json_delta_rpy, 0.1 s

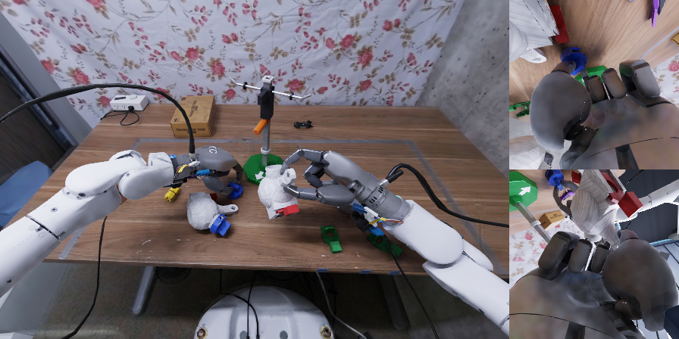R 388 -30 214, -12 97 -20, -93 -18 -33, 21, tips -38 -146 234, -38 -176 234, -13 -138 139, 5 -143 129, 24 -148 124. L 521 94 31, 6 -19 -98, 91 -38 13, 11, tips -51 158 221, -51 176 222, -25 148 130, -6 152 122, 12 163 111. Camera 111 24 538, 69 1 -73, 0 -100 -1

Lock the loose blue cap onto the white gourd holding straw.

{"right": {"position": {"x": 8.4, "y": 17.7, "z": -12.2}, "rotation": {"roll": -6.1, "pitch": -2.7, "yaw": -2.1}, "grip": 0.00}, "left": {"position": {"x": 1.1, "y": 0.5, "z": 10.0}, "rotation": {"roll": -0.1, "pitch": 0.0, "yaw": 0.2}, "grip": 0.00}}
